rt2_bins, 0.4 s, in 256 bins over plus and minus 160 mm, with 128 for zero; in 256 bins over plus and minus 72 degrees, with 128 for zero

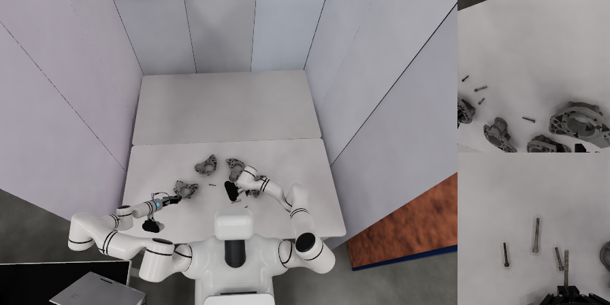R 382 -76 73, 18 -2 -98, 93 34 17, 7. L 326 270 143, 47 -48 -74, 26 88 -40, 19. Camera -110 17 1386, 48 -1 -88, -3 -100 -1

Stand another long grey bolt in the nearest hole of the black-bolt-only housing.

0 96 99 126 123 139 72 255 128 128 128 128 128 128 175
